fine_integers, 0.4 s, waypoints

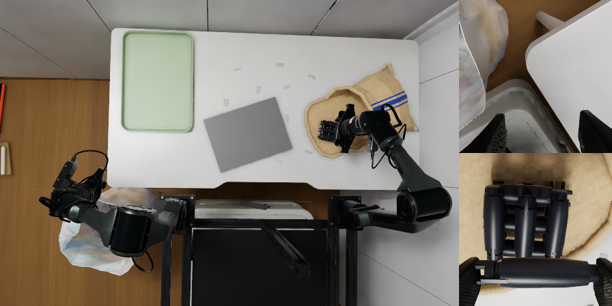R 283 -252 102, -1 3 -100, -99 14 2, 71. L 72 559 115, 7 -2 -100, 88 -47 7, 43. Camera 160 190 1116, 4 -6 -100, 2 -100 6
28272,-25180,10164,-20566,23620,446,7106,7170,55879,11525,26403,15908,748,4343

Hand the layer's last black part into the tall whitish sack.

27317,-11869,13462,-21551,18518,3629,2981,19174,43819,15188,26010,10518,2115,4382
